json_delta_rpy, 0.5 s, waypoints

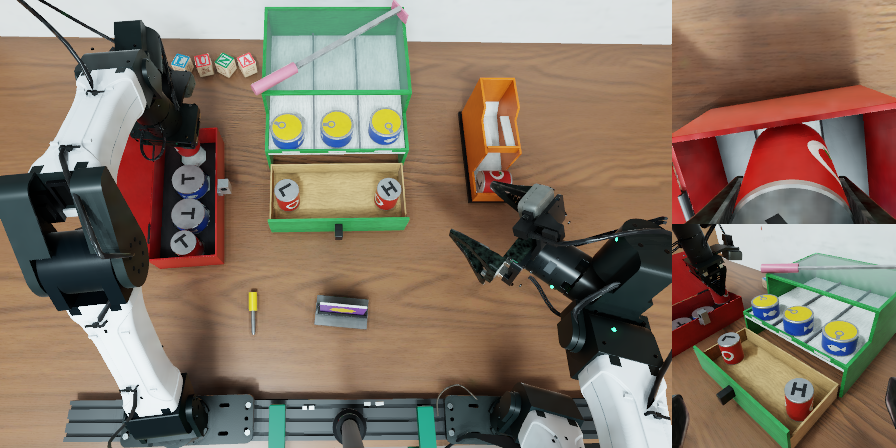R 277 -168 236, 66 73 -21, 74 -67 1, 93. L 469 300 82, 19 -1 -98, -8 -100 -1, 44. Camera 72 39 785, 32 -2 -95, 0 -100 3

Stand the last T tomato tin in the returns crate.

{"right": {"position": {"x": -0.1, "y": -0.1, "z": -0.5}, "rotation": {"roll": -0.3, "pitch": 0.1, "yaw": 0.1}}, "left": {"position": {"x": 0.0, "y": 0.0, "z": -28.0}, "rotation": {"roll": -0.4, "pitch": 2.7, "yaw": 0.0}, "grip": 0.00}}
